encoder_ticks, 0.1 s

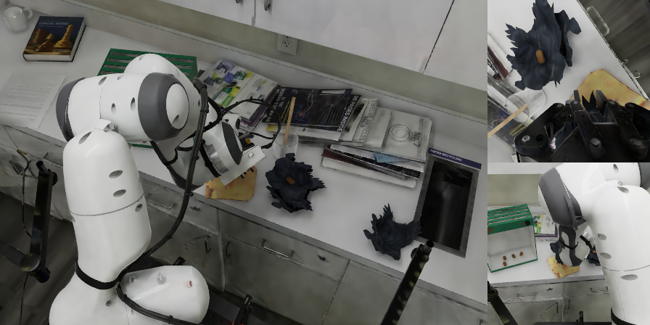R joints 40 35 -30 -132 -30 176 -10, 558 82 126, 30 -24 -92, -77 51 -38, 30. Camera -135 -285 1227, 52 28 -80, 47 -88 0
2506,2447,1710,551,1702,4045,1935,30

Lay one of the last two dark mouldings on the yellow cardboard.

2503,2495,1713,568,1706,4074,1949,0
